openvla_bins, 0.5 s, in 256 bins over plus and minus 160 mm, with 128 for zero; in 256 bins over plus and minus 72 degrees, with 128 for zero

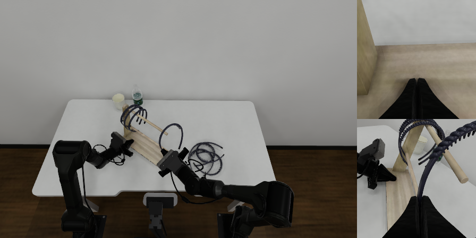R -59 142 822, -55 -42 72, 73 -66 17, 3. L -260 125 1077, 52 -32 79, 80 50 -33, 0. Camera 982, 2 -57 -82

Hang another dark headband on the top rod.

127 128 129 128 128 128 0 128 128 128 128 128 128 0
